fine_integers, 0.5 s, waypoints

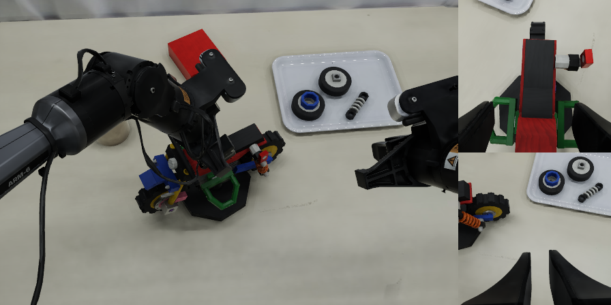R 257 -215 248, 58 20 -79, 32 -95 0, 14. L 321 7 180, 23 -41 -88, -89 -46 -2, 65. Camera -6 20 737, 47 -5 -88, -4 -100 4
25658,-21516,24837,-28347,-4731,-9798,1381,32126,748,17962,24144,-14834,6266,6491

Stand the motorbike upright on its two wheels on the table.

25657,-21520,24844,-28333,-4741,-9824,1426,31350,1226,16858,24266,-14970,5573,6576
